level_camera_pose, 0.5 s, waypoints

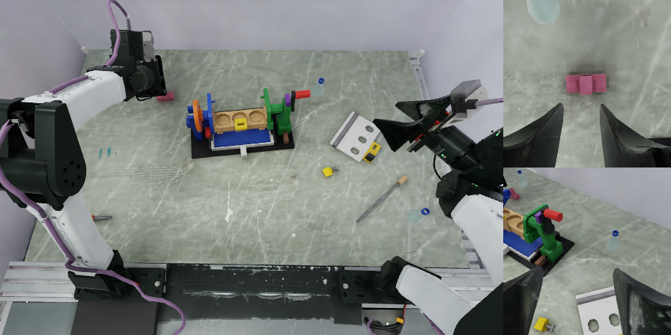R 294 489 332, -62 0 78, 78 2 62, 68. L -275 645 526, -4 71 70, 100 -1 7, 35. Camera 720, 0 92 39, 100 0 0
R574622333438500578578502562068 L431661381496571570600499507035

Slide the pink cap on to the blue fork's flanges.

R574622333438499578578500562069 L432669385492571569599501511034
